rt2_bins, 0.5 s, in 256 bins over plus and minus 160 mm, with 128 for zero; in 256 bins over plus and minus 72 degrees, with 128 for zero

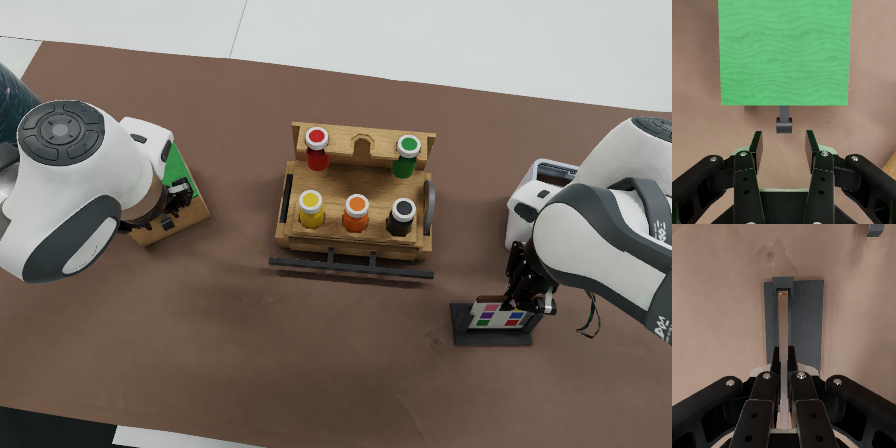R 398 -240 97, -29 13 -95, 95 11 -28, 7. L 457 345 128, 20 15 -97, 59 -81 0, 44. Camera 181 24 777, 42 4 -91, 13 -99 1

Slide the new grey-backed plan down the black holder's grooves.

0 122 124 114 128 128 128 240 128 128 128 128 128 128 126
